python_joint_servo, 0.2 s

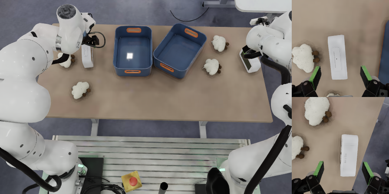R joints 7 0 -19 -131 11 144 -33, 570 -500 119, 27 6 -96, 28 -96 2, 82. L joints -3 -1 -5 -131 7 145 -17, 575 348 113, 27 4 -96, 11 -99 -1, 82. Camera -193 26 1118, 44 1 -90, 3 -100 0
right.servo_j([0.124, -0.006, -0.335, -2.280, 0.185, 2.506, -0.583])
right.gripper.move(0.082)
left.servo_j([-0.048, -0.022, -0.084, -2.288, 0.129, 2.525, -0.294])
left.gripper.move(0.082)

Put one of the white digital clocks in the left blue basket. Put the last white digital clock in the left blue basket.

right.servo_j([0.116, 0.015, -0.342, -2.248, 0.197, 2.476, -0.595])
left.servo_j([-0.043, -0.009, -0.079, -2.264, 0.125, 2.502, -0.308])
